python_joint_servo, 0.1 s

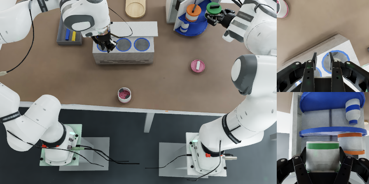R joints 8 6 -16 -126 106 141 53, 677 -393 178, 76 50 -41, -54 84 1, 70. L joints 59 54 -113 -127 50 96 135, 408 163 173, 0 0 -100, 41 91 1, 30. Camera -187 -27 1094, 37 1 -93, 6 -100 1
right.servo_j([0.140, 0.102, -0.282, -2.202, 1.854, 2.453, 0.920])
right.gripper.move(0.070)
left.servo_j([1.031, 0.941, -1.967, -2.210, 0.868, 1.671, 2.354])
left.gripper.move(0.030)

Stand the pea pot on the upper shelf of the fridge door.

right.servo_j([0.150, 0.179, -0.265, -2.124, 1.886, 2.467, 0.919])
right.gripper.move(0.030)
